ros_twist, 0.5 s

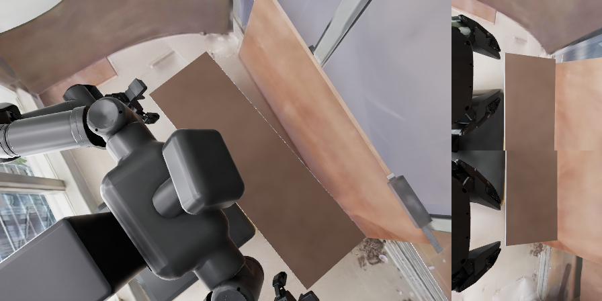R 106 -465 144, 49 2 -87, 3 -100 -1, 82. L 82 420 146, 49 1 -87, 2 -100 0, 82. Camera 92 -62 1325, 10 13 -99, 79 -61 0

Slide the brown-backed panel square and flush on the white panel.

right_twist: {linear: {x: 0.000, y: -0.001, z: 0.000}, angular: {x: 0.00, y: 0.00, z: 0.00}}
right_gripper: {position: 0.082}
left_twist: {linear: {x: 0.002, y: 0.000, z: -0.001}, angular: {x: 0.00, y: 0.00, z: 0.00}}
left_gripper: {position: 0.082}
